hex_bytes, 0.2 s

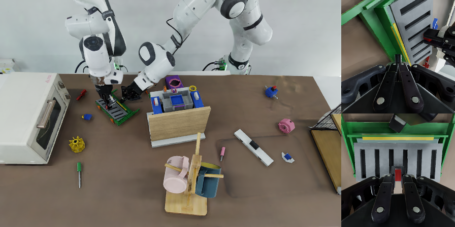R -282 826 632, -4 100 -8, 71 -3 -70, 12. L -227 854 687, -72 68 -16, -65 -73 -18, 0. Camera 884, 2 81 58, 100 -2 0

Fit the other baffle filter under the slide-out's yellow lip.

8017FB8008087FC7F9FFF800800800800800800FFE
